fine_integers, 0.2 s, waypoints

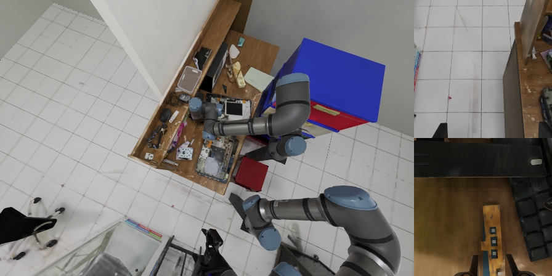R 648 -229 34, -1 0 -100, -100 0 1, 29. L 375 331 440, 50 1 -86, 0 -100 -1, 88. Camera 459 65 1020, 8 -20 -98, -92 -39 1
64831,-22937,3415,22228,-22150,-111,2939,37506,33068,44033,-30237,-21,-8142,8758

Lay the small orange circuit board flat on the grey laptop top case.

64831,-22937,2615,22240,-22126,-115,3039,37506,33068,44032,-30237,-21,-8141,8760
